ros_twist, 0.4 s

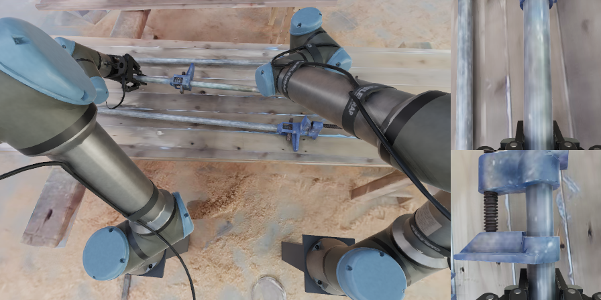R 573 -210 67, -2 -22 -97, -100 8 0, 26. L 626 412 58, 38 -34 -86, -90 6 -43, 26. Camera 67 -1 758, 36 7 -93, 8 -100 -4

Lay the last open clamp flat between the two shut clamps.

right_twist: {linear: {x: 0.003, y: 0.023, z: -0.019}, angular: {x: 0.01, y: 0.00, z: 0.03}}
right_gripper: {position: 0.000}
left_twist: {linear: {x: -0.012, y: 0.024, z: -0.018}, angular: {x: 0.00, y: 0.01, z: 0.04}}
left_gripper: {position: 0.000}
